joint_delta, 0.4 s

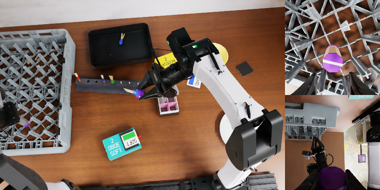R joints 19 104 92 -72 -58 99, 287 1 241, -22 83 -52, -97 -26 0, 29. L joints 39 92 71 -54 4 16, 276 450 135, 25 9 -96, 37 -93 1, 36. Camera 21 11 915, 36 -2 -93, -8 -100 -1

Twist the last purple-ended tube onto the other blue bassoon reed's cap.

R500500500500500500471 L498505503497495495500
